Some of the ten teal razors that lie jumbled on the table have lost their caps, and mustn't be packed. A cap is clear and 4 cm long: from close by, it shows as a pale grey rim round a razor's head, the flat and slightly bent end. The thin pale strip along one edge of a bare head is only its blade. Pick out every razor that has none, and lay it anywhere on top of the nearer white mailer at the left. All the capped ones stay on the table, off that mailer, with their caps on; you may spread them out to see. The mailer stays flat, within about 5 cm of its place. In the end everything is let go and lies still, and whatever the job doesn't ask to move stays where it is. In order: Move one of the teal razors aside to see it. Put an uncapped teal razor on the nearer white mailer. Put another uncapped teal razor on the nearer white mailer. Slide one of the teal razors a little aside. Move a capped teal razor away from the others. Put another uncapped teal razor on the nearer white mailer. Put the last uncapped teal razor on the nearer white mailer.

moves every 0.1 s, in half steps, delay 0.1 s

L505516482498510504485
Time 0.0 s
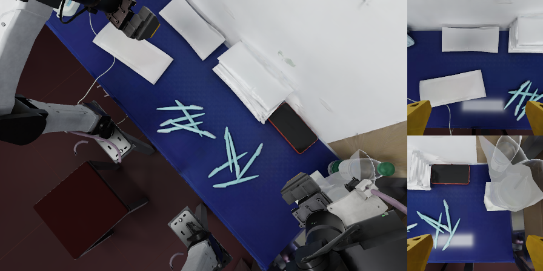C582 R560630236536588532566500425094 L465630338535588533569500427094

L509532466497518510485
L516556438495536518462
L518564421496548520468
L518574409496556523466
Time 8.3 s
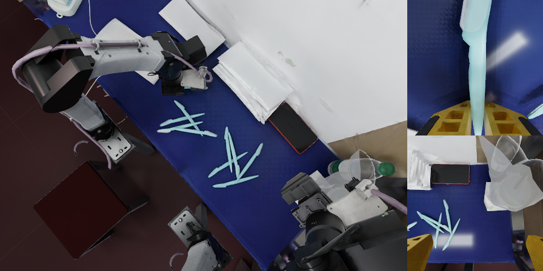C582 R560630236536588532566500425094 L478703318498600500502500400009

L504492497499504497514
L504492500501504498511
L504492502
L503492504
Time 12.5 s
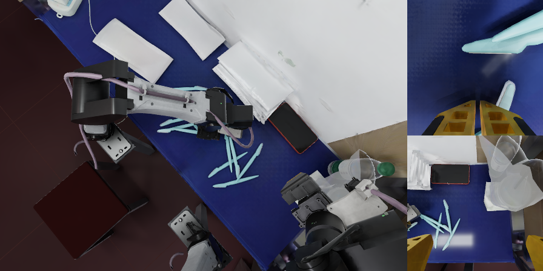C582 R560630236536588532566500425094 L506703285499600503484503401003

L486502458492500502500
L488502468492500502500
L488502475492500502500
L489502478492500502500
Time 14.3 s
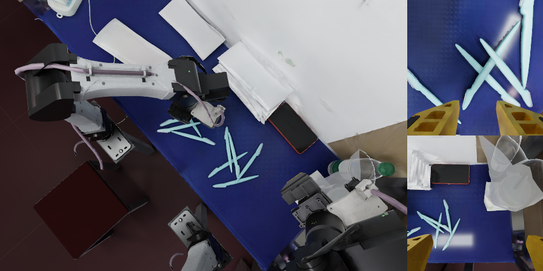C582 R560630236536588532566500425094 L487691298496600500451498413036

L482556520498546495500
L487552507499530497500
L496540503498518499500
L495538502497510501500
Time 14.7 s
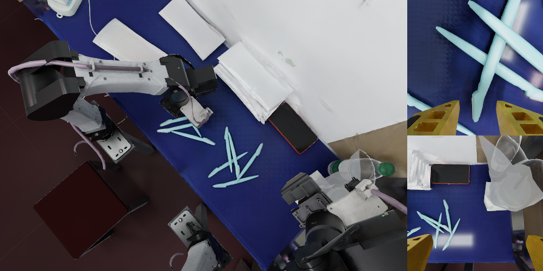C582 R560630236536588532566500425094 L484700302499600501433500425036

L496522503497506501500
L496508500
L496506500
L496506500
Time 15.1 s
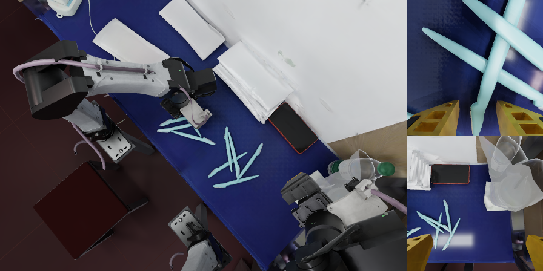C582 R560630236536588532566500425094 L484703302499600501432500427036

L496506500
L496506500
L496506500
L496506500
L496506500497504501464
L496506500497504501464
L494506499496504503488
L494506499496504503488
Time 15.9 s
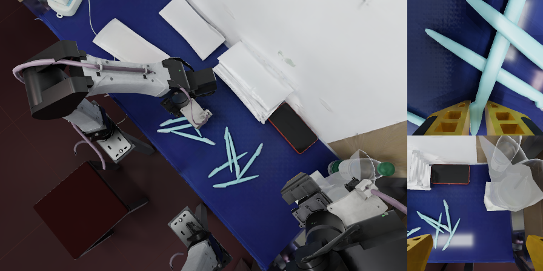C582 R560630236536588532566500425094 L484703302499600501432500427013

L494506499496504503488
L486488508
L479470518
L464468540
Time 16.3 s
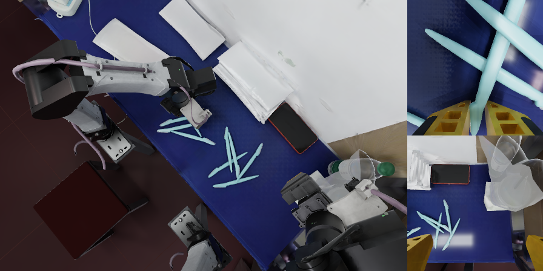C582 R560630236536588532566500425094 L483703303498600499432498427013

L465464559503504495490
L464464569503506490490
L455468569504508493490
L455458562503510495490
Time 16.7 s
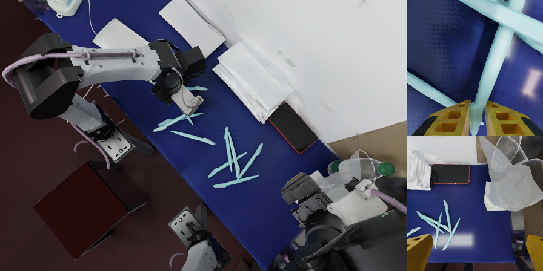C582 R560630236536588532566500425094 L476700312497600498434497425013

L456446556502512496490
L464432553506500494490
L477422558509486489490
L473426565511462488490
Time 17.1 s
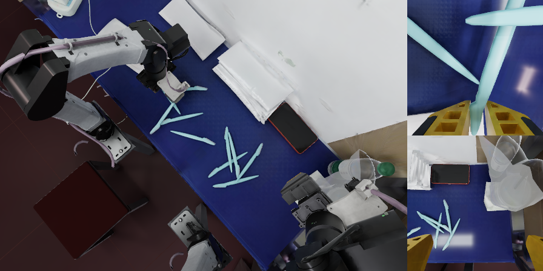C582 R560630236536588532566500425094 L465696319494600495437492423013

L461438570512442491490
L451452571511426492490
L448458574510418494490
L445466575512414495490
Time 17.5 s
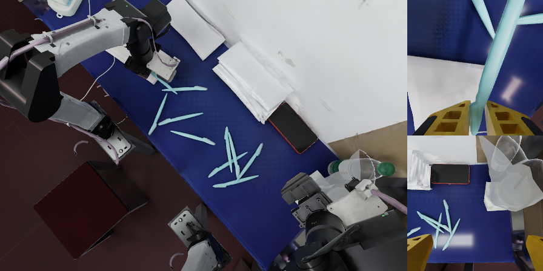C582 R560630236536588532566500425094 L457690329496600495463494407013

L445474575511412497490
L454500563508424498490
L463522555507438499490
L481538538505460498490
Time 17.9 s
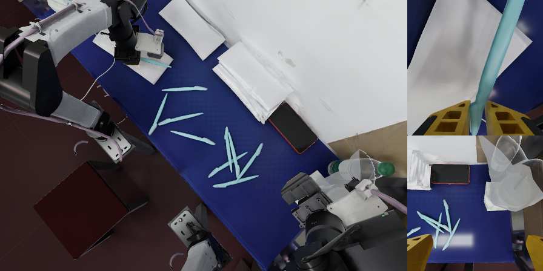C582 R560630236536588532566500425094 L447690339499600497504497400013

L490550515503478499490
L494548499499490502490
L495538497499494502490
L497518501
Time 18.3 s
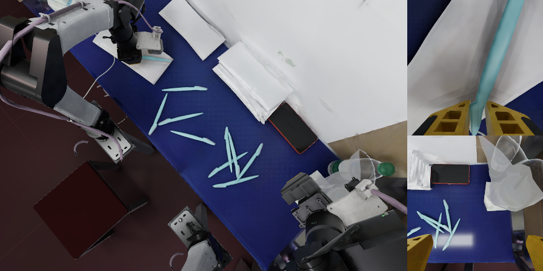C582 R560630236536588532566500425094 L446699342499600498515498401013

L497506501
L497506501
L497506501
L497504501
L497504501
L497504501
L497504501
R500480496503504495500 L497498501
R500460488508508490500 L497490501
R499426481515512481500 L497492501500496500517
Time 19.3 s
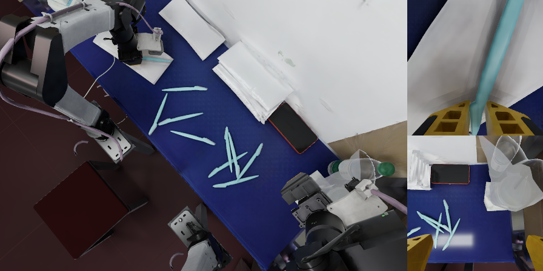C582 R560630236536588532566500425094 L446700342499600498516499401013

R497398476522516473500 L497492501500496500517
R494384469524520470500 L500466504502496501514
R491384467524522470500 L500442509
R490404472521518475500 L515412502505496498500
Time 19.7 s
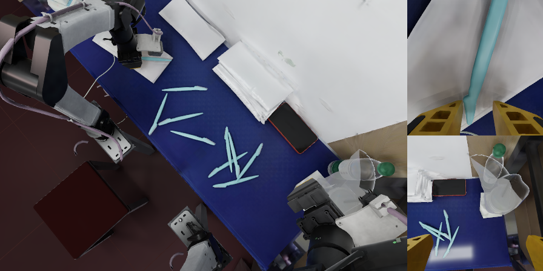C582 R560617233548580536561499421094 L445699340498600495516495401029

R493426476517516482500 L533388502514498496500
R494456483513512489500 L563402464517496494500
R494472490508508493500 L590426433517496494500
R495482493506506497500 L600448402513492493500
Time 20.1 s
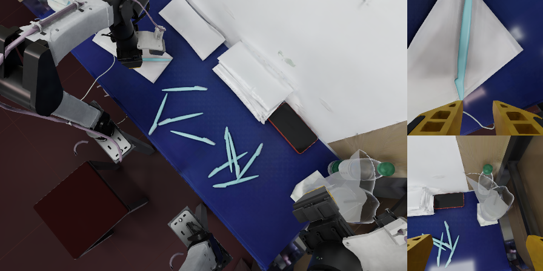C582 R559608230557573538556500417094 L451687334497600495514495401029

R497482494505504496500 L595460386507486495500
R497482494505504496500 L590468378505482496500
R497484494505504496500 L587470375504480497500
R497484494505504496500 L587472375504478497500
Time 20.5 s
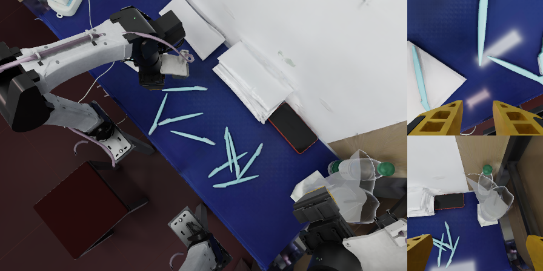C582 R559607230557572539556500417094 L468682315497600498509498400029

R497484494505504496500 L592466379503476495500
R497484494505504496500 L600464384504474493500
R497484494505504496500 L602468381504476493500
R497484494505504496500 L602470378501478494500
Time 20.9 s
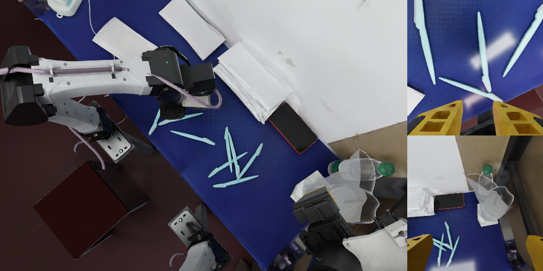C582 R559607230557572538556500417094 L482680293496600499510500400029

R497486494505504496500 L600470377501478494500
R496488495 L600470377501480494500
R497492496 L599472374501482494500
R498494499 L599472374499482493500
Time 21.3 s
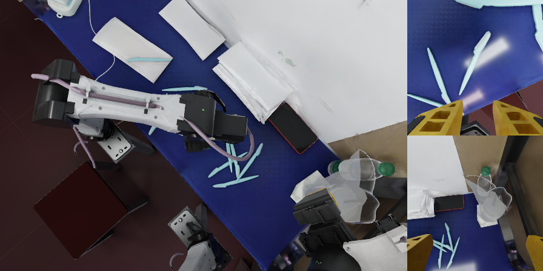C582 R559606230559571539555500416094 L498679272496600501512501401029

L599474374499484493500
L596474375499486493500
L593476377499486493500
L575498402498488492500
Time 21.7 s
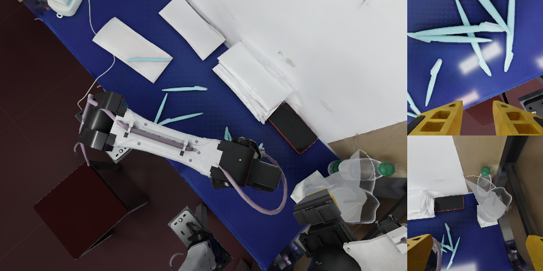C582 R559606229559571539554501416094 L514677251496600501515502401029

L557520426498490492500
L533530468497488496500
L525532496497488496500
L517514502498492495500
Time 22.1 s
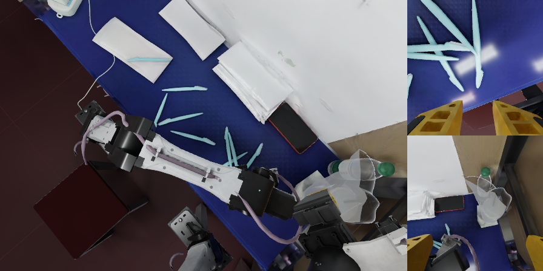C582 R559605229559571539554501416094 L522683240496600501519502402029

L504504505
L502496505
L503496504
L503496504
L503496504
L503496504
L503496504
L503496504
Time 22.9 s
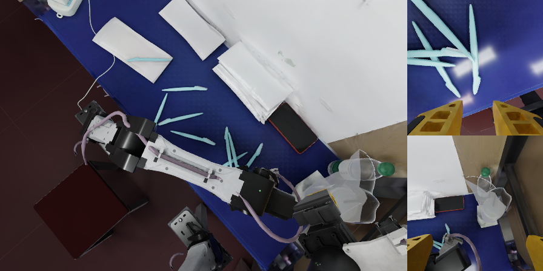C582 R559605229559571539554501416094 L523684240497600501520501402029

L504496502
L502496501
L501496498
L501496498
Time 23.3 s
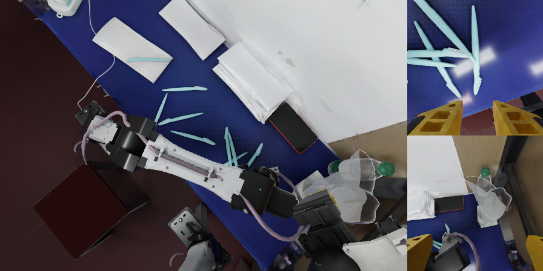C582 R559605229559571539554501416094 L523684241497600501522501402029

L501496498
L501496498
L501496498
L501496498
L501496498
L501496498
L501496498
L501496498
L501496498
L501496498
L501496498
L503496499
L499520502
L496544503
L488570505
L484576507
L487562507
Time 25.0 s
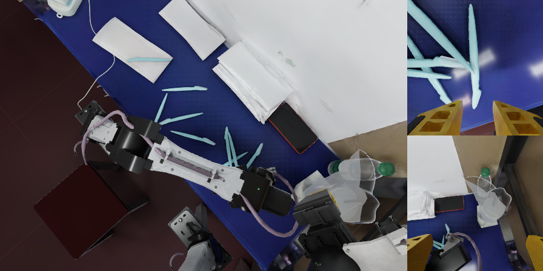C582 R559605229559571539554501416094 L523694240498600501522501402029

L488552505
L491540504
L491536504
L491526504
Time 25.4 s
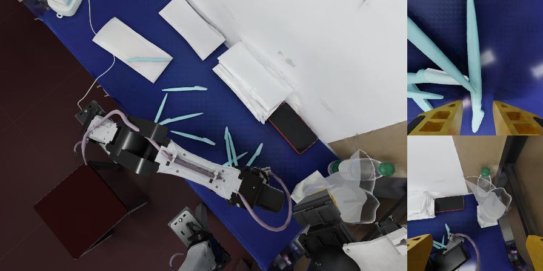C582 R559605229559571539554501416094 L523702241499600500522500402029

L491518504
L492514502
L492514502
L494512503
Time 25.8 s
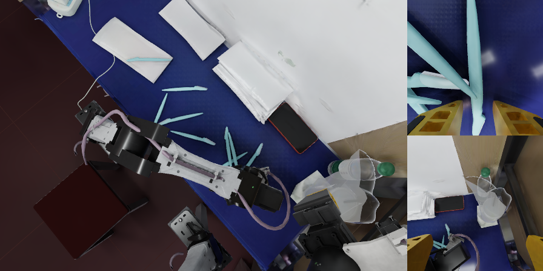C582 R559605229559571539554501416094 L523703241499600500522500402029

L495510502
L495510502
L495510502
L495510502
L495510502
L495510502
L496508503
L496508503
L495508502
L495508502
L496508503
L496508503
L495508502
L495508502
L496508503
L496508503499500502471
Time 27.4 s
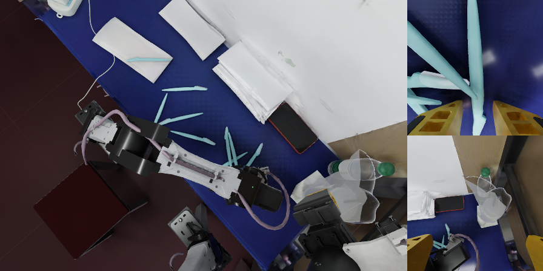C582 R559605229559571539554501416094 L522703241499600500522501402029

L496508503499498502471
L494508503501500503491
L494508503501500503491
L495508504501500503491
L497488494
L500468484
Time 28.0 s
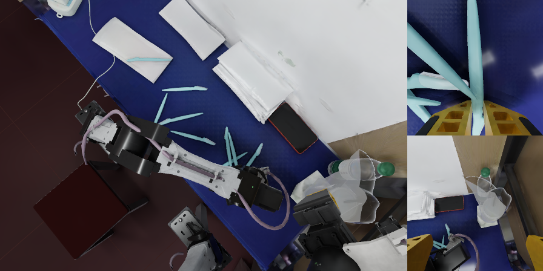C582 R559605229559571539554501416094 L523703241499600500522500402010

L509444464
L524426445
L499428477498502492491
L472438521497502494491
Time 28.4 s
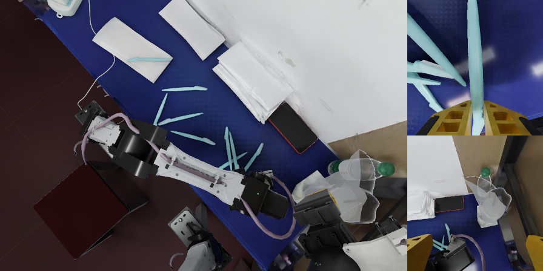C582 R559605229559571539554501416094 L523696237497600501522502402010

L435448581499504497491
L428440614496506491491
L423442631495510488491
L418452633497514489491
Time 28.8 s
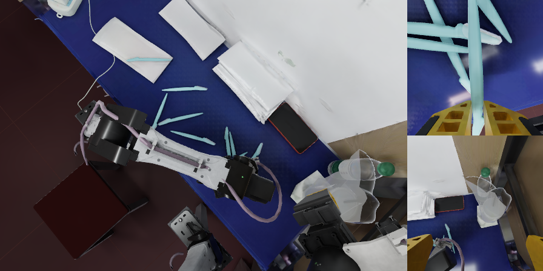C582 R559605229559571539554501416094 L511693250494600501524502403010

L415464629498518492491
L413468628499520493491
L415472629499520493491
L415474629499522493491
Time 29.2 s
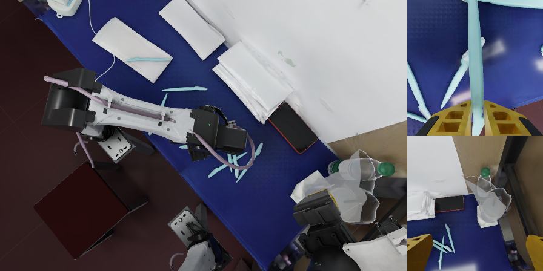C582 R559605229559571539554501416094 L495689273494600500523501403010

L417478630500524491491
L415480629500526491491
L413484628502526492491
L412486627501528494491
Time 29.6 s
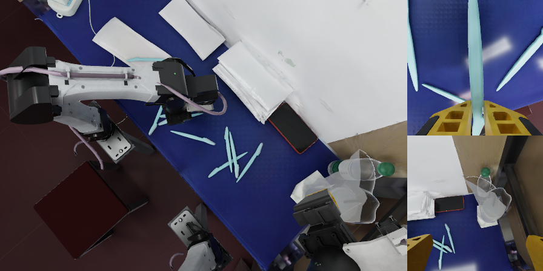C582 R559605229559571539554501416094 L480687296496600498523499403010

L409490628502530496491
L407492627502532496491
L405492626504534497491
L405492623504536497491
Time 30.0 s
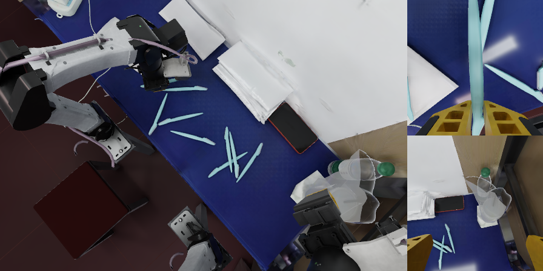C582 R559605229559571539554501416094 L465687319498600497522497403010

L410494626504536497491
L417494635505534498491
L436504620508532498491
L449518600508530498491
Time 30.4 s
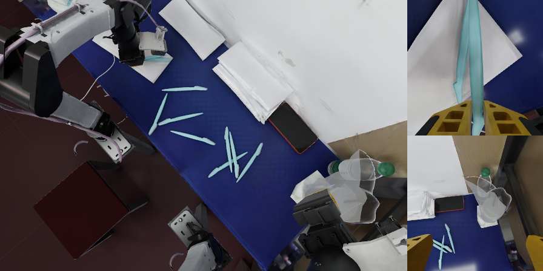C582 R559605229559571539554501416094 L448689338498600495517496402010

L473536561505526498491
L489544537505520498491
L500538516504516497491
L497538496499512502491
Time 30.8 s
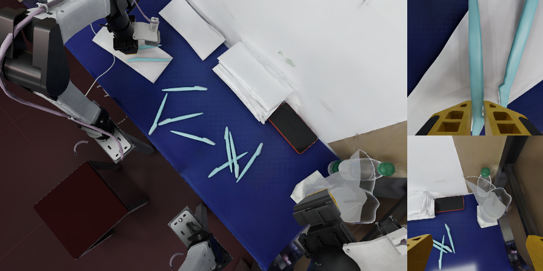C582 R559605229559571539554501416094 L444696349500600499508499400010

L498524495497508501491
L499510497499506502491
L499504497499506502491
L499504497500506500491
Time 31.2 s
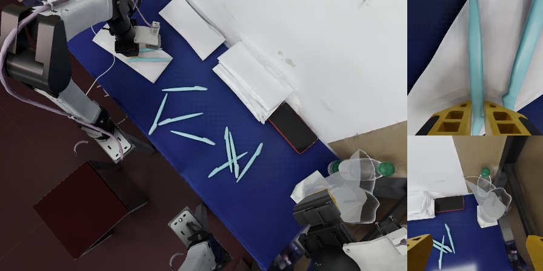C582 R559605229559571539554501416094 L444700349500600499507499400010

L499504497500506500491
L499504497499506502491
L499504497499506502491
L499504497499506502491
L499504497499506502491
L499504497499506502491
L499504497499506502491
L499504497
L497504496
L496504498
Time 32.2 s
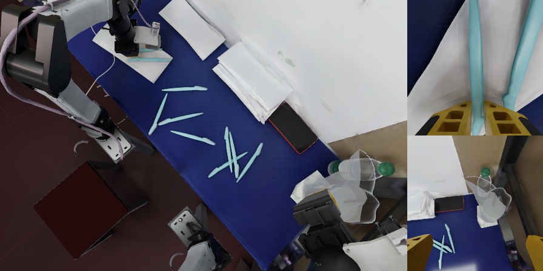C582 R559605229559571539554501416094 L444700349500600499505499400010

L497504496
L499504497
L499504497
L497504496
L496504498
L497504496
L499504497
L499504497
L497504496
L497504496
L497504496
L497496496
L497490496
L499492497498500499514
L500492500500500500514
L500492500500502500511
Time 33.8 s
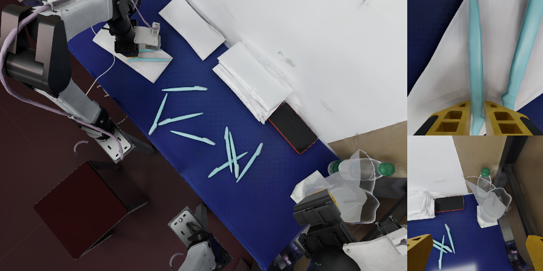C582 R559605229559571539554501416094 L444700348499600498504498400017

L501492503
L501492503
L501492503
L503468504
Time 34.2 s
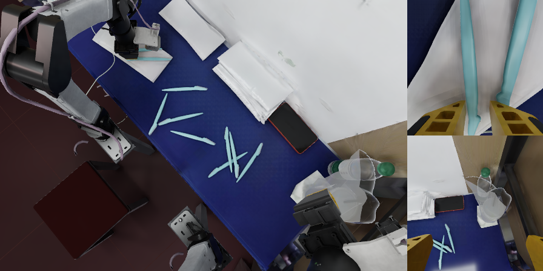C582 R559605229559571539554501416094 L444700348499600498504498400022

L502444505
L517412502505506498500
L535388510512510495500
L569398479516530493494
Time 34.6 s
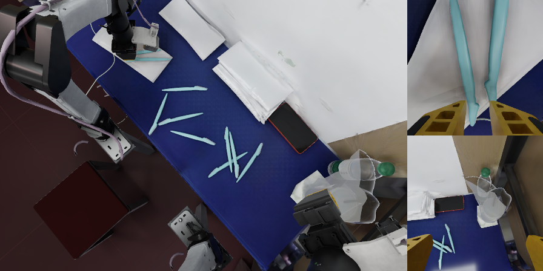C582 R559605229559571539554501416094 L443694345496600491502491400022

L596420450516546491494
L611442419512556491492
L608452407509558491495
L606460399506558494494
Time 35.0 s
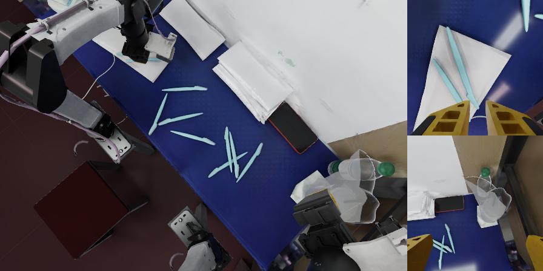C582 R559605229559571539554501416094 L459684335497600497474496403013

L603464392503556495500
L604464395504554493500
L610460401505552491500
L616458402504550489500
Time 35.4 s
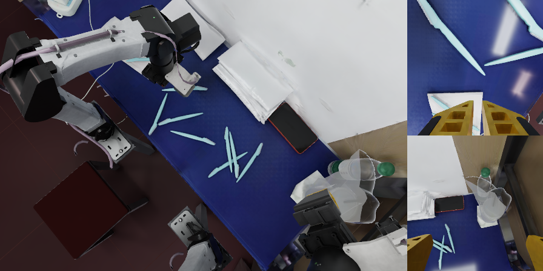C582 R559605229559571539554501416094 L475682316495600498439495421007

L615466399502550492500
L612470397501552494500
L613470395501552494500
L613470395499554493500
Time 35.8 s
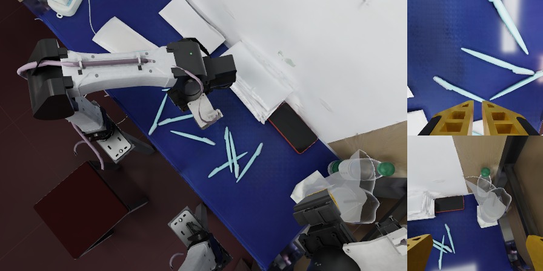C582 R559605229559571539554501416094 L494679297496600500416497445007

L613472395499556493500
L609474398498558495500
L605474400498558495500
L585498421498546492500
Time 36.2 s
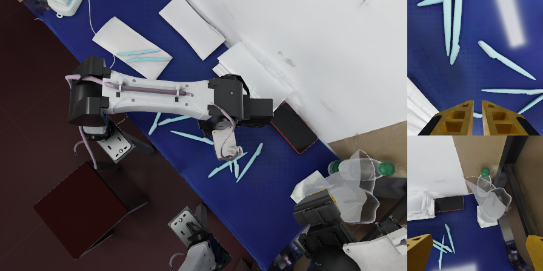C582 R559605229559571539554501416094 L511677280496600501403496474007

L564520442498534492500
L536528476498518495500
L528528499498506495500
L516510504498500495500
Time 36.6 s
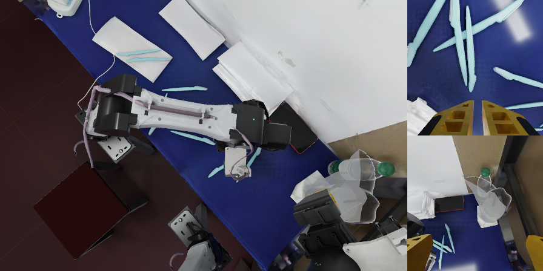C582 R559605229559571539554501416094 L520683271496600501400496491007

L504504502
hold
hold
hold
